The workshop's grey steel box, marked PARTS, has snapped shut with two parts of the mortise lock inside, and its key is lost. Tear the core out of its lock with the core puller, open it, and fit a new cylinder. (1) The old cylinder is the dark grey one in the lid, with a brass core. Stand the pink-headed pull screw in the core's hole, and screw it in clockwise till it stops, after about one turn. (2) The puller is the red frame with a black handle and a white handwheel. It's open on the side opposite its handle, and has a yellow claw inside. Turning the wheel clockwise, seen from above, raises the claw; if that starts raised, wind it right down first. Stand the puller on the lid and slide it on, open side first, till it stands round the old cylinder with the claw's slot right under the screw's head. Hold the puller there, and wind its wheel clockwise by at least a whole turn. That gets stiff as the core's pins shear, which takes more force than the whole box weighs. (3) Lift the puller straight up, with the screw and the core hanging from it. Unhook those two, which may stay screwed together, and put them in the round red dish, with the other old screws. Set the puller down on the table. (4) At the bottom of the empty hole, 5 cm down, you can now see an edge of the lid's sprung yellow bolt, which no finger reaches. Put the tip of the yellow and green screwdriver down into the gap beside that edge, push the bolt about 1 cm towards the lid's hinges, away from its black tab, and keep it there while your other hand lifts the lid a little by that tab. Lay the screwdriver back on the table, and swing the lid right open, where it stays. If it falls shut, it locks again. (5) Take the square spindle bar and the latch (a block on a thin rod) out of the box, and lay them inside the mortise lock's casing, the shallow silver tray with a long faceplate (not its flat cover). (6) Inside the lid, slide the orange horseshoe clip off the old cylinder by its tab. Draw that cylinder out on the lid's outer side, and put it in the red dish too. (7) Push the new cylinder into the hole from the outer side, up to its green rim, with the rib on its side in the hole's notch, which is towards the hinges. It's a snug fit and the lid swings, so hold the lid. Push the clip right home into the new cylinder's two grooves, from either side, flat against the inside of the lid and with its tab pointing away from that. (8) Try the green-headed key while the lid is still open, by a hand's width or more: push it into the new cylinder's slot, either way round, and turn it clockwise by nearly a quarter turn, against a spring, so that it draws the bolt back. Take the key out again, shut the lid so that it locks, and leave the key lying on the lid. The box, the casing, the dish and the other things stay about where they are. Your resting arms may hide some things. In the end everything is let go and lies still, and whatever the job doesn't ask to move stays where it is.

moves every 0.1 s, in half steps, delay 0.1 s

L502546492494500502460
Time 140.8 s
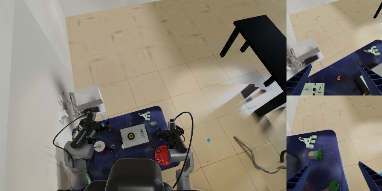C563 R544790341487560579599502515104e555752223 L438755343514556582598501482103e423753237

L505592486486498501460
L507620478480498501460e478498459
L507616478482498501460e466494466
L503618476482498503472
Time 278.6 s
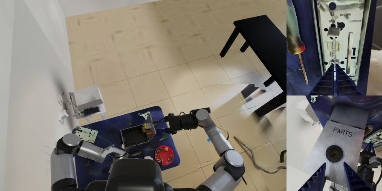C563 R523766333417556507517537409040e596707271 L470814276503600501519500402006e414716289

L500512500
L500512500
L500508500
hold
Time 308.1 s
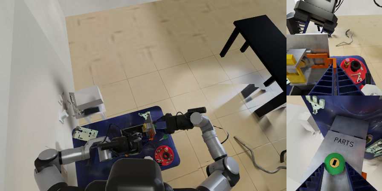C563 R521772335425565512518537409046e593717267 L515770313591533527528501404006e394723272

R484498495
R484498495
R486498495
R484498495
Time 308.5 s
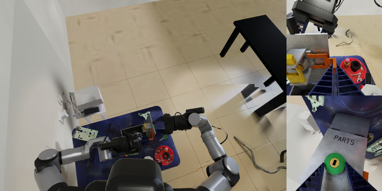C563 R519772335425565512518537409046e593717267 L515770313591533527528501404006e394723272

R484498495
R490500496
R494500498
hold
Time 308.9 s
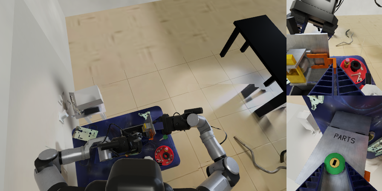C563 R517771334425565513518538409046e593718267 L515770313591533527528501404006e394723272

hold
R496500498 L500496502498502500494
R494500498 L500494504496502500494
R492500498 L498494506
R490500498 L500496504
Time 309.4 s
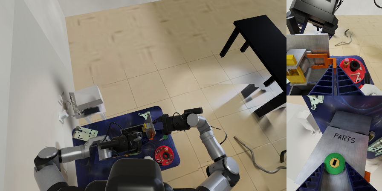C563 R517771334426566513518537409046e593718267 L515770313591534525527499404006e394721273

R492500496
R494500496
R494500496
R494500496
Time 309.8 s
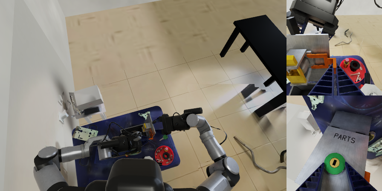C563 R517771334426566513517538409046e593718267 L515770313591534525527499404006e394720274

R492500496
R494500496
R494500496
R494500496
R494500496 L498498508
R494500496 L497498516
R492500496 L495498520
R492500496 L493498520
R492500496 L493498520
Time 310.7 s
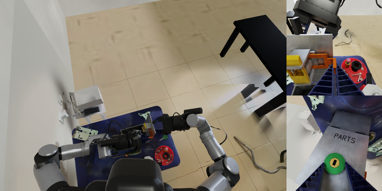C563 R517771334426566513517538409046e593718267 L515770316591533525527498404006e394718276

R494500496 L493500520
R494500494 L493500522
R492500494 L493500526
R492500494 L493500520
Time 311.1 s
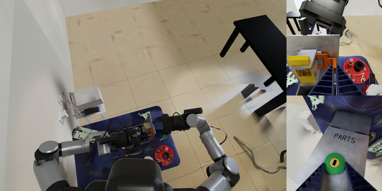C563 R517771334426566513517538409046e593718267 L514769319591533525527498404006e395714280

R494500494 L493500516
R494500494 L495500514
R494500492 L495500514
R495500488 L495500512
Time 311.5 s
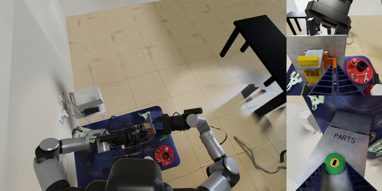C563 R517771334426566513517538409046e593718266 L513769322591533525527499404006e396711282

R495500486 L495500516
R495498486 L495500514
R495498486 L495500514
R493498486 L493500512
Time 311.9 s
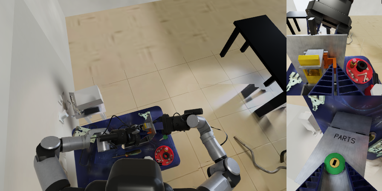C563 R517771334426566515516538409046e594718266 L513769322591533524526498404006e397709284

R500500500500500500490 L500500500500500500494
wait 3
R500500498500500500514 L500500502500500500514
R500500498500500500510 L500500502500500500508
R500500498500500500509 L498500502500500500505
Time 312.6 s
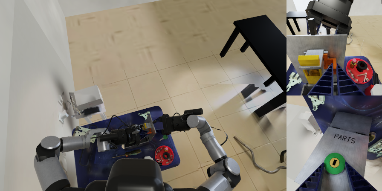C563 R517771334426566515516539409051e594718266 L513769322591533524526498403011e397709284

L496502504
L496502504
L496502504
R524500507 L494500502
R548500510 L492500500
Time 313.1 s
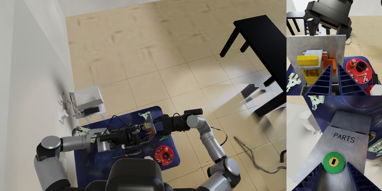C563 R517771334426565514517539409056e594717266 L513769322592533524526498403014e397709284

R558516511498498492500 L482496495
R554530505497496486500 L474492491
R546556496493490478500 L458486494
R543576488492486470500 L448482495
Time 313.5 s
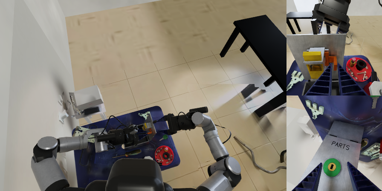C563 R527775335430570511522536409056e593716267 L509768321591533524526498404014e394705283

R539584486492486466500 L437476527
R539584484492486466500 L435470553
R539584484492484466500 L439462565
R539584484492484466500 L449458554500500500500
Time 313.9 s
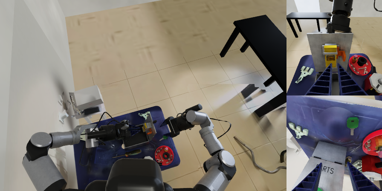C563 R535792332448585500538524411056e588716274 L497762328592532524526497404014e391693284

R535574486492486470500 L483440515496500496500e485462489
R533564488491488474500 L509428484494498496500e473470479
R524544493495492482500 L538416460494500492500
R516530495497496488500 L546418452495502490500
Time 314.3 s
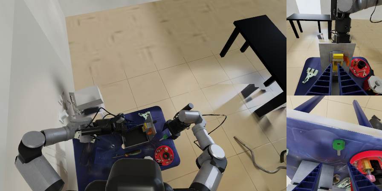C563 R541806330466594492550510414056e580717279 L495749330592531524527493404014e389685283

R510516497498498494500 L557456477501500490500
R504506498 L562494505508498492500
R504502500 L559530527510496493500
R504502500 L554542541514494493500
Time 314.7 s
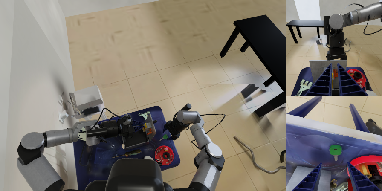C563 R543809329470595490551508415056e578718280 L507742327594524524526495404014e390689283

L536540536510494497500
L523526525506496498500
L509512514
L502506504
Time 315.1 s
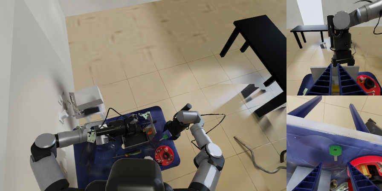C563 R543809329470595490551508415056e578718280 L514748333594520528529501404014e396702285

hold
hold
hold
R502504500500500498485 L502502502
R502510502500500498485 L508504502
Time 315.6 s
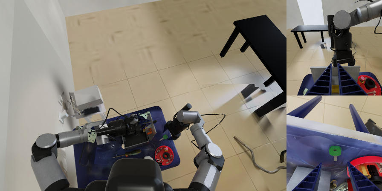C563 R543809329470595490552507415053e578718280 L514749333594520529529501404014e396703285

R500512500500500500491 L512504503
R502512500 L512502503
R502512500 L510502504
R502512500 L512502503
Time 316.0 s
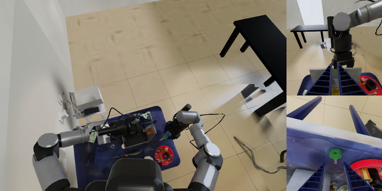C563 R543812329471595490552507415041e576718281 L517749334594520529529501404014e398704286

R502510502 L512502505
R502510502 L512502505
R500512500 L510504504
R502512500 L512504503
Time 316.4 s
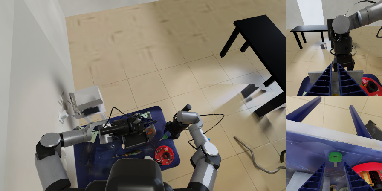C563 R544814329470595490552507415041e574719282 L519750335594520529529501404014e400705287

R502512500500498500500 L512502503
R502512502 L512502503
R500510502 L512502505
R502506500 L512502505
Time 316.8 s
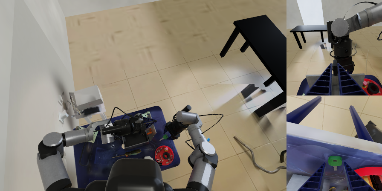C563 R544816330471595490553507415041e572720282 L521751335594520529529501404014e402706288

R502506500 L512502505
R500506500 L506500502
R500506500
R500508500
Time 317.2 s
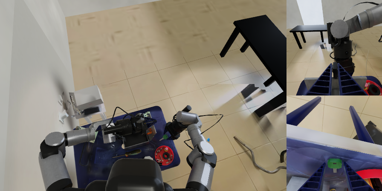C563 R544818330471595490553507415041e570720283 L523751336594520529529501404014e403707288

R500508500
R500500500 L500500500
hold
R500498498
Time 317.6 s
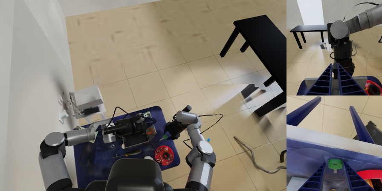C563 R544818330471595490553507415041e569720283 L523751336594520529529501404014e403707288

hold
hold
R502502496498500500460 L500500498500500500486
R502502496498500500460 L502500498498500500486
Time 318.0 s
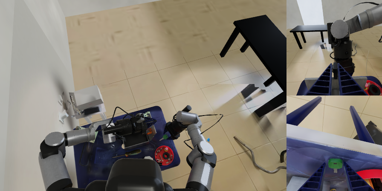C563 R544818330470595490553507415036e570720283 L523751336594520529529501404011e403707288

R500500498500500500470 L502500500498500500493
R500500498500500500471 L502500500500500500493
R500500498500500500471 L502500500500500500493
hold
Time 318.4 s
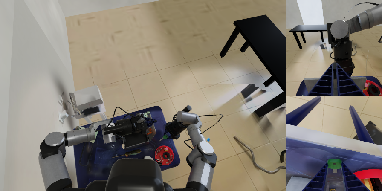C563 R544818329471595490553507415030e571720283 L523751336594520529529501404008e403707288

R500484498
R502472496
R502470494
R498484496
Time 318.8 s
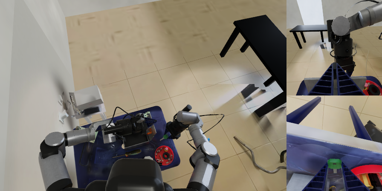C563 R544814329471595490552507415030e574719282 L523751336594520529529501404008e403707288

R498486498
R498484498
R500482498
R500486498
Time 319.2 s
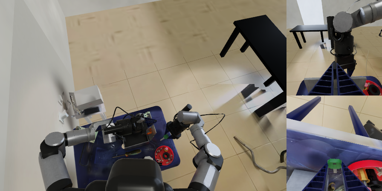C563 R545811328471595490553507415030e577718281 L523751336594520529529501404008e403707288

R500486498
R498486498
R498486498
R498490500
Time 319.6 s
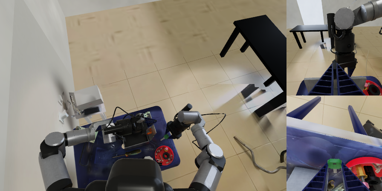C563 R545809328471595490553507415030e579717280 L523751336594520529529501404008e403707288

R498494500
hold
hold
hold
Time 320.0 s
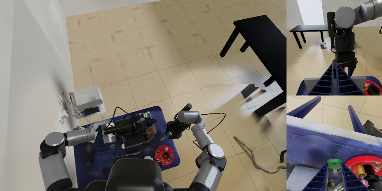C563 R545808328471595490553507415030e581717279 L523751336594520529529501404008e403707288

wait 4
R496490504511500511490
R492480510525500519490
R492476510531498522490
R484474507531498524490
R486474507529498523490
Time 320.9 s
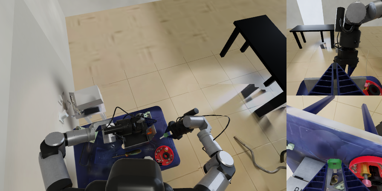C563 R543803330458591506551528419030e590717270 L523751336594520529529501404008e403707288

R488474507529498521490
R488474509531500522490
R490474507529500523490
R492476508529502523490
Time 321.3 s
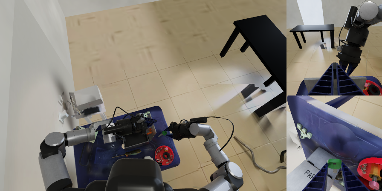C563 R540798332444579524545553428030e596720259 L523751336594520529529501404008e403707288

R491474512529504521490
R488476507529504521490
R490474509529506521490
R492476510529510521490
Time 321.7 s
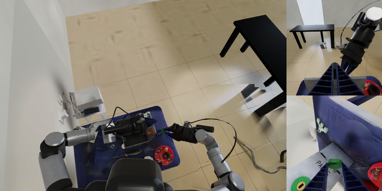C563 R538792334433562540534574441030e597725249 L523751336594520529529501404008e403707288

R492476510529510521490
R492476508527510521490
R494476510527514521490
R494478510527514521490
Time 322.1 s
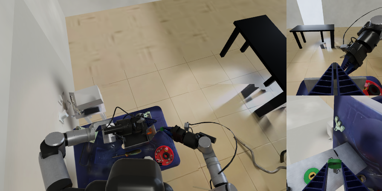C563 R535786336428541556518589458030e593733239 L523751336594520529529501404008e403707288

R496480510525516521490
R495478512525516521490
R496478510527516521490
R496478510527516523490
